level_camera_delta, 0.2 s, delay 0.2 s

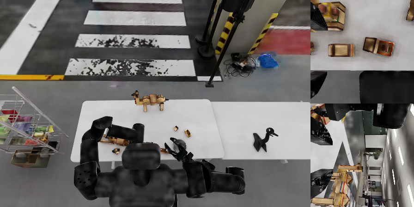R 117 1182 413, -67 1 74, 74 -1 67, 47. L -177 1340 389, -25 97 1, -4 0 -100, 79. Camera 1429, 1 85 53, 100 -2 0

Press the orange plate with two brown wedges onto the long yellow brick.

R500500500500500500501 L495510503501500501501
